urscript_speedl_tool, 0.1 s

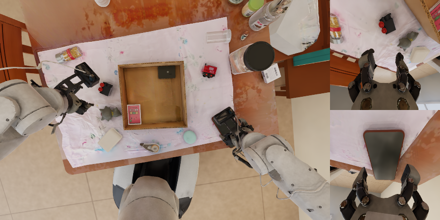R 275 677 -171, -3 100 3, 83 1 55, 98. L -290 592 -35, 3 100 2, 67 0 -74, 56. Camera 706, 0 99 -13, 100 0 0

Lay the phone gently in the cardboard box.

speedl(in_tool([-0.006, 0.002, 0.080, 0.00, 0.00, 0.00]), a=5) # right
rq_move(46) # right
speedl(in_tool([0.000, 0.000, 0.000, 0.00, 0.00, 0.00]), a=5) # left
rq_move(136) # left
